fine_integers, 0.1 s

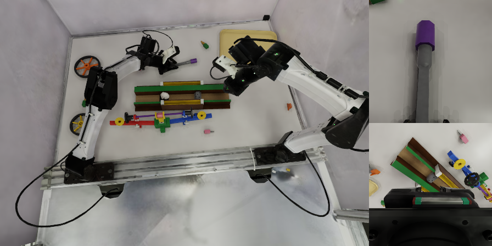R 233 -185 221, 23 28 -93, -67 74 6, 31. L 504 3 13, 13 -80 -59, -99 -16 -1, 25. Camera -145 5 885, 36 -2 -93, -9 -100 -2
23251,-18490,22051,-9963,26232,2632,3121,50382,349,1298,18056,-15389,9281,2518

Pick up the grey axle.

23243,-18490,22050,-9936,26237,2631,3132,50490,226,1876,17826,-15342,9382,2557
